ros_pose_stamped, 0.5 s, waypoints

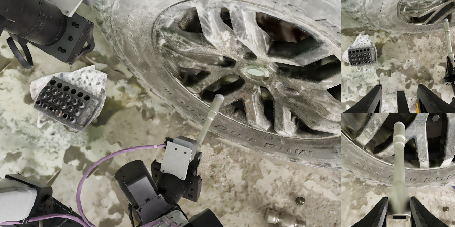R 270 40 336, 88 1 -47, 14 -96 25, 21. L 264 264 612, 39 -5 -92, -2 -100 5, 35. Camera 68 -33 1138, 30 19 -93, 54 -84 0
right_pose: {position: {x: 0.2699, y: 0.0401, z: 0.3361}, orientation: {x: 0.847, y: 0.126, z: 0.512, w: 0.070}}
right_gripper: {position: 0.0214}
left_pose: {position: {x: 0.2641, y: 0.2637, z: 0.6122}, orientation: {x: 0.980, y: -0.007, z: 0.198, w: 0.026}}
left_gripper: {position: 0.0348}

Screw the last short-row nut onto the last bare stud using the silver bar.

right_pose: {position: {x: 0.2725, y: 0.0316, z: 0.3401}, orientation: {x: 0.840, y: 0.117, z: 0.523, w: 0.089}}
right_gripper: {position: 0.0000}
left_pose: {position: {x: 0.2753, y: 0.2699, z: 0.6321}, orientation: {x: 0.969, y: -0.005, z: 0.248, w: 0.002}}
left_gripper: {position: 0.0357}
